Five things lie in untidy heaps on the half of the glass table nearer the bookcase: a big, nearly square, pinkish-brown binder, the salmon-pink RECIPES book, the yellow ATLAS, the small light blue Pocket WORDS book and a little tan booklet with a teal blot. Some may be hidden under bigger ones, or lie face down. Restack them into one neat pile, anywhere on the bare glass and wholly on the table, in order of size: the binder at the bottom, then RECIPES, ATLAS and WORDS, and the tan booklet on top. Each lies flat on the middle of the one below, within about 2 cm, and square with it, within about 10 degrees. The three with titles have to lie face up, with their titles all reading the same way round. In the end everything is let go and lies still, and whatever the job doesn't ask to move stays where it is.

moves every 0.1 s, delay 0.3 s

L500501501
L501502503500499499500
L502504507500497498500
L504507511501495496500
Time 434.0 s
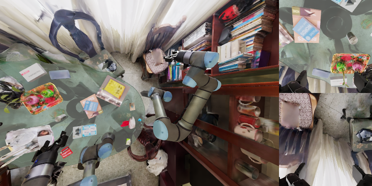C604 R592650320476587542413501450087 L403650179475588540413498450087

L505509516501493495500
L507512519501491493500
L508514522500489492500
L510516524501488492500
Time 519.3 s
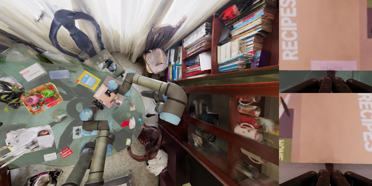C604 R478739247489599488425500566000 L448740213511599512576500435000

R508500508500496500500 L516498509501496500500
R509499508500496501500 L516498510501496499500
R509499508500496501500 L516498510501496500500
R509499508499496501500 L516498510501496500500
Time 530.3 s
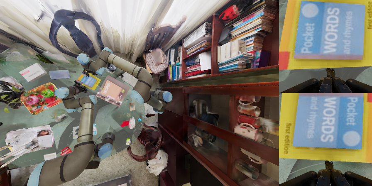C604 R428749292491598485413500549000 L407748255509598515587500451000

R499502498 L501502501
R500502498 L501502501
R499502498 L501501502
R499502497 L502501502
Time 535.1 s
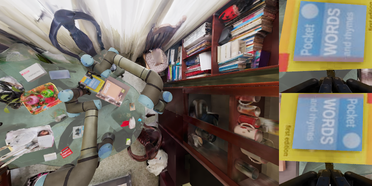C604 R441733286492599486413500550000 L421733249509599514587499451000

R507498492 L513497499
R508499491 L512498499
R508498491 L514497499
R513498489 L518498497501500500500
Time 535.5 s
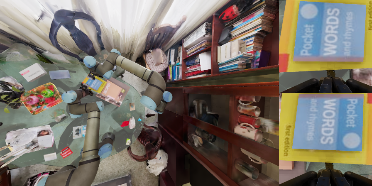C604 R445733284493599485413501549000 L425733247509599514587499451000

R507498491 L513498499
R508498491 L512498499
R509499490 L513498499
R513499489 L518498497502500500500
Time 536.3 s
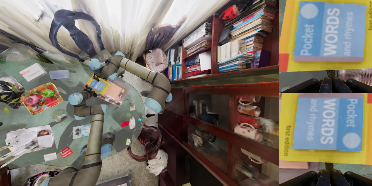C604 R454733280493599485413501549000 L434734243508599514588500452000

R508498492 L512497500
R507498491 L512498499501499499500
R508498490 L514498498
R513499489 L518498496
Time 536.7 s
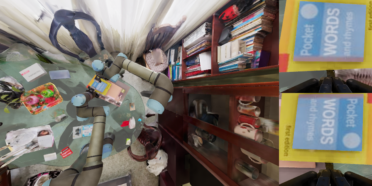C604 R458733278493599485412501548000 L438733242508599514588500452000

R508499491 L513497499
R508498491 L512498500
R508498491 L513498499
R512498489 L517498497
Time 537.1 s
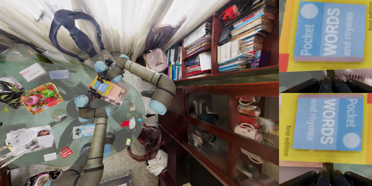C604 R462733276493599485412501548000 L442733240508599514588499453000

R507499491 L512497499
R508499491 L512497499
R509499491 L514497499
R513499489 L518498497
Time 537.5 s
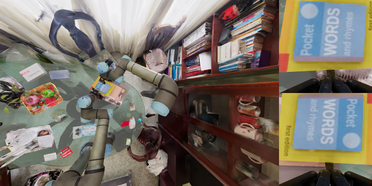C604 R466733275493599485412501548000 L446733238508599514588499453000

R507498491 L512498499
R508499491499498501500 L512498499502499500500
R509499491 L513497499
R513499489 L518497497
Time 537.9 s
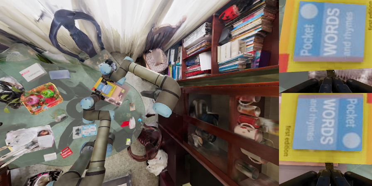C604 R470733273493599485412501548000 L450734236508599513588499453000

R507498491 L512497499
R507498491 L512498499
R509499491 L513498499
R513499489 L518497497
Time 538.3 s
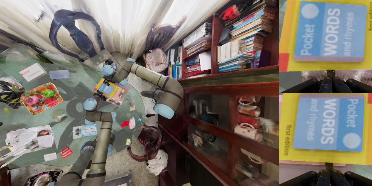C604 R474733271493599485411500546000 L454733234507599514589500454000

R508499491 L513497499
R507499491 L512497499
R508499491 L513498499
R512499490 L516497498
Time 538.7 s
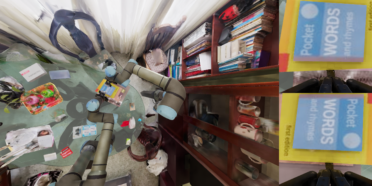C604 R478733269493599485411500546000 L459733232507599514589500454000

R508498492 L512497500
R507499492500499501500 L511497500
R506499492 L511498499
R508500491 L513498499502499499500
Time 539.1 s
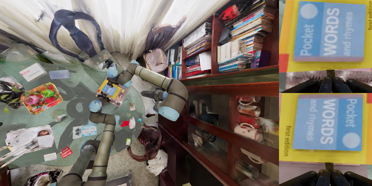C604 R481733267493599485411500546000 L462733230507599514589500454000

R507499491 L511498499
R505499492 L508498501
R504499493 L508497501
R504500494499499500500 L508497502
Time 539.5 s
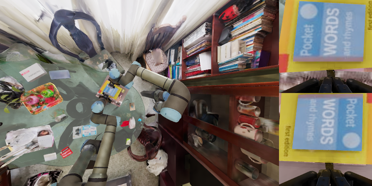C604 R484733266492599486411500546000 L466734229507599514589500455000

R505500493 L509497501
R504500493 L508498502
R504500493 L508498502
R502499494 L506498502
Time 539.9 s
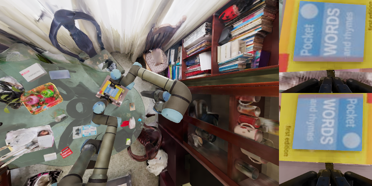C604 R487733265493599486411500546000 L468734228507599514589500455000

R502499494 L506497503
R502499494 L505497503
R502500494 L506498502
R501500494 L506498502
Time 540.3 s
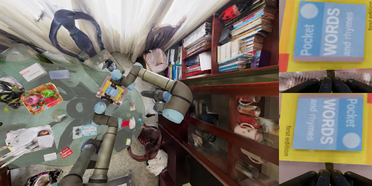C604 R488734264493599486411500546000 L470734227507599514589500455000

R501500495 L506498502
R501500495 L505498503
R501500495 L505497503
R500500495 L504498503
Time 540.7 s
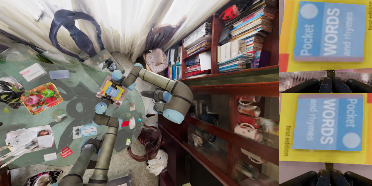C604 R490734264493599486411500546000 L471734226507599514589500455000

R500500495 L504499503
R500501495 L504499503
R501501494 L504500503
R500501495 L504499503
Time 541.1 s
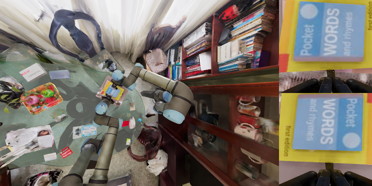C604 R490734263493599486411500546000 L472734226507599514589500455000

R499501495 L503500504
R498501496 L503500504
R499502496 L502501504
R499503495 L502500504
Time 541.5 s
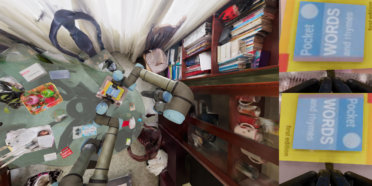C604 R491735263493599486411500546000 L472735226507599514589500455000

R499502495 L502499504
R499501495 L502498503
R499501495 L502498503
R499501495 L502498503
